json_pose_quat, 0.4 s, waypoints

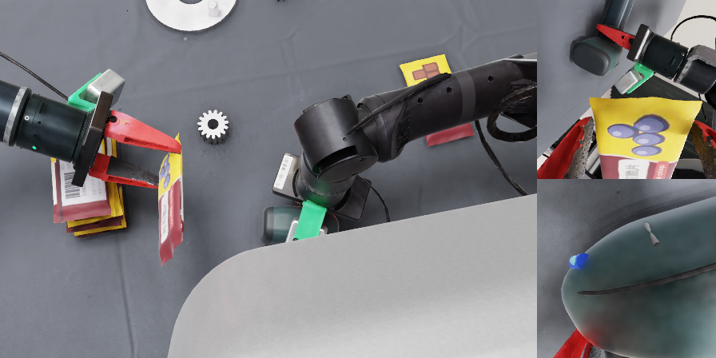R 331 -52 22, -1 1 -100, 51 86 0, 45. L 375 129 164, -39 -84 -37, 18 -47 86, 66. Camera 156 57 785, 27 -6 -96, -22 -98 0
{"right": {"position": [0.331, -0.052, 0.022], "rotation": [0.006, -0.266, -0.964, -0.001], "gripper": 0.045}, "left": {"position": [0.375, 0.129, 0.164], "rotation": [0.515, 0.828, -0.027, -0.220], "gripper": 0.066}}

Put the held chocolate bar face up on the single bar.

{"right": {"position": [0.332, -0.052, 0.048], "gripper": 0.088}, "left": {"position": [0.378, 0.127, 0.157], "rotation": [0.491, 0.843, -0.022, -0.220], "gripper": 0.025}}
